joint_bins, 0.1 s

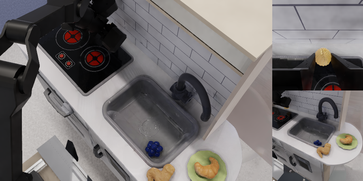R joints 34 129 98 -29 17 29, 478 259 100, 56 1 -83, 0 -100 -1, 27. Camera 159 -214 795, 31 34 -89, 74 -67 0

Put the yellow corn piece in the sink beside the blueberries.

121 117 114 128 124 126 58
